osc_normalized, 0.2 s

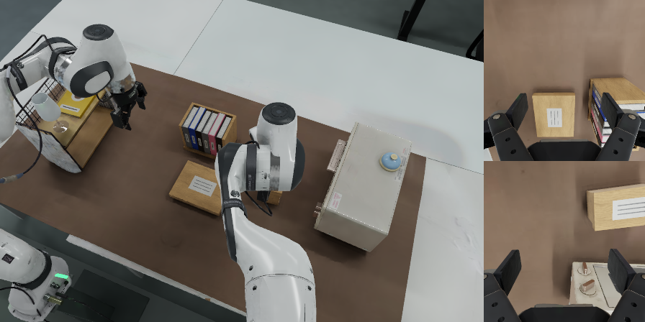R 447 -247 277, 0 0 -100, 100 -1 0, 87. L 512 236 276, 0 0 -100, 100 -1 0, 87. Camera 5 -341 1189, 46 19 -87, 38 -93 0

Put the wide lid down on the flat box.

done
